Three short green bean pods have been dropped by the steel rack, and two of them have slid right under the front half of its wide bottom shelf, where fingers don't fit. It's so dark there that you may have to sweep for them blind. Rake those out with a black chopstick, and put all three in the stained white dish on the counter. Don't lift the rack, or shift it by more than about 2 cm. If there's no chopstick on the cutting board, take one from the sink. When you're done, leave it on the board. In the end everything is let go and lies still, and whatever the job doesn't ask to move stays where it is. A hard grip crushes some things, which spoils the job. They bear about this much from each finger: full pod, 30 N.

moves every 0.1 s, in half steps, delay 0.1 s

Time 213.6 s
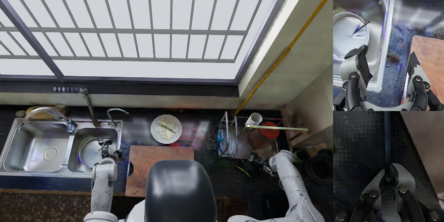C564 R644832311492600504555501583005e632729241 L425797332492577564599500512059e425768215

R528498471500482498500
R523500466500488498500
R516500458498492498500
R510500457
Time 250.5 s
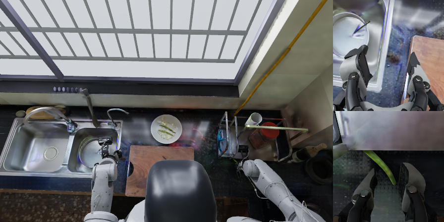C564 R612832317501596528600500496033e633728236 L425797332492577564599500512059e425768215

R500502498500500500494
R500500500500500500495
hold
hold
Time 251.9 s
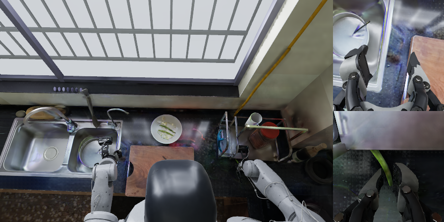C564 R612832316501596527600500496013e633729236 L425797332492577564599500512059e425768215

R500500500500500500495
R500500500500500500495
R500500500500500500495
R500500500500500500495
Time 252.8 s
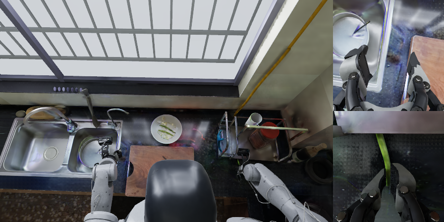C564 R612832310500596528600501495006e634723234 L425797332492577564599500512059e425768215

R489464423498490496500
R482440427500484496500
R445434451502478496500
R415440465502472496500
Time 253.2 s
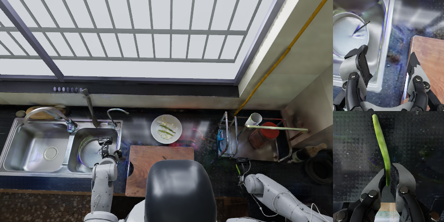C564 R608824296500596529600499503006e637709231 L425797332492577564599500512059e425768215

R379454489502470498500
R370464507502470498500
R354470531506468501500
R353474545506466501500
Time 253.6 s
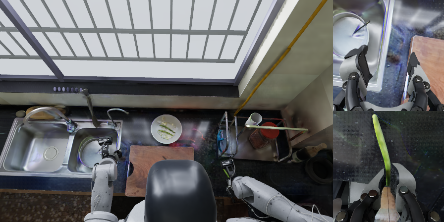C564 R586816294498596529597494524006e636713232 L425797332492577564599500512059e425768215

R353478561506462503500
R356480575506460503500e432652550
R369484588506460501500e420632567
R372488594506462503500
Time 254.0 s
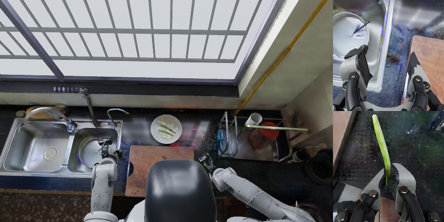C564 R560813306492595529586491551006e626740240 L425797332492577564599500512059e425768215

R381490603508464501500
R387490606506466499500
R395492612506470497500
R402494615506472499500
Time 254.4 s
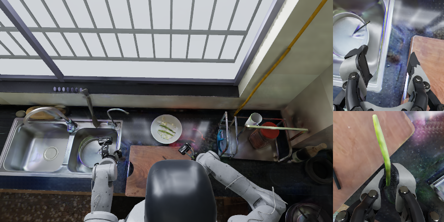C564 R538812325485594529569489571006e609754258 L425797332492577564599500512059e425768215

R406496617504476500500e411488602
R410496618504478500500e404476601
R414494622504478498500
R412496618504478498500
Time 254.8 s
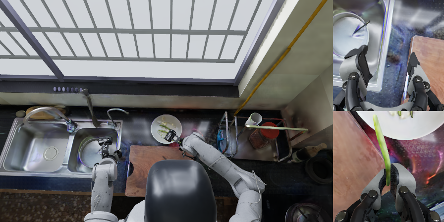C564 R521813349481594529555486583006e590753277 L425797332492577564599500512059e425768215

R421508601504482498500
R435520586502486498500
R459542558500492498500
R475554538
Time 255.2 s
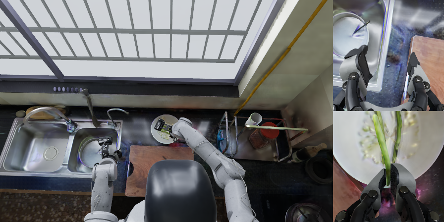C564 R507817368478594528543484589006e569746289 L425797332492577564599500512059e425768215

R489548515
R495534507
R496514504
hold
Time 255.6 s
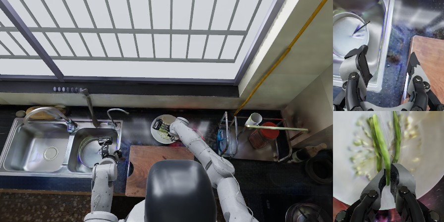C564 R504825371479594527543484589006e559744291 L425797332492577564599500512059e425768215

hold
hold
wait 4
R500500500500500500522
R500498500500500500522
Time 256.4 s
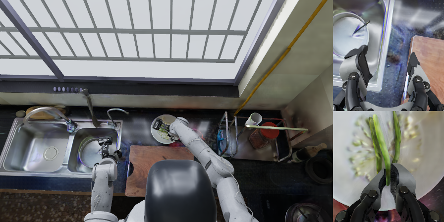C564 R504825371479594527543484589009e559744291 L425797332492577564599500512059e425768215

R503466492500500500515
R508434481
R522424472501504506500
R535430461501506508500
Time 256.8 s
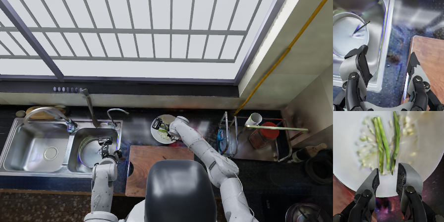C564 R505816369479594527543484589027e566745290 L425797332492577564599500512059e425768215

R555446445501512510511
R568458432499516514511
R578468423497516516514
R580470423497518516509
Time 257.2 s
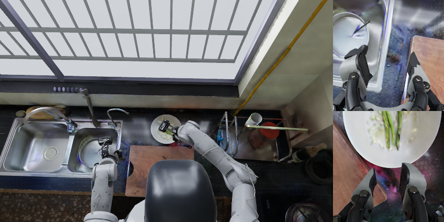C564 R514804357473592529552488585038e586749282 L425797332492577564599500512059e425768215

R580470423497518516512
R579470421499518514509
R579470421499518514513
R575470421497518516509
